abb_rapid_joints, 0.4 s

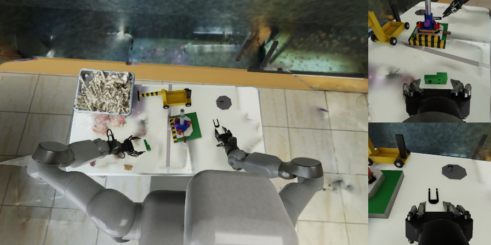R joints -19 45 -76 83 78 16 30, 497 -171 21, 72 23 -65, 30 -95 0, 47. L joints -7 -29 108 -76 -55 -26 15, 356 292 54, 29 -63 -72, -91 -42 0, 84. Camera 70 47 1388, 32 0 -95, 5 -100 1
T_ROB_R: MoveAbsJ [-18.9,44.8,-76.5,83.0,78.5,16.2,29.9], vmax, fine, tool0;
T_ROB_R: g_MoveTo 46.7;
T_ROB_L: MoveAbsJ [-7.1,-29.2,108.3,-76.3,-54.9,-26.4,14.7], vmax, fine, tool0;
T_ROB_L: g_MoveTo 84.3;

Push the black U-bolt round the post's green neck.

T_ROB_R: MoveAbsJ [-19.2,46.0,-76.2,81.7,79.0,16.4,30.0], vmax, fine, tool0;
T_ROB_R: g_MoveTo 47.5;
T_ROB_L: g_MoveTo 85.0;
